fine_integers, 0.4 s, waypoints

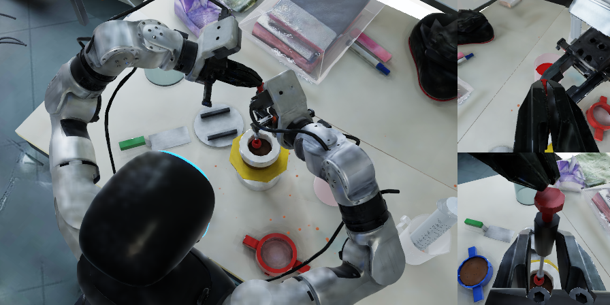R 328 19 252, 43 79 -43, 88 -47 1, 17. L 325 32 307, 39 -81 -44, -90 -43 -1, 0. Camera -79 -151 927, 39 22 -89, 50 -87 0
32756,1888,25188,-19528,-11737,-12420,1668,32508,3156,30738,19207,-12141,12102,0

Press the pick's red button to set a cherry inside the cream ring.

33379,-2087,27173,-20463,-10666,-12974,0,29439,4882,32374,19170,-12130,11981,30
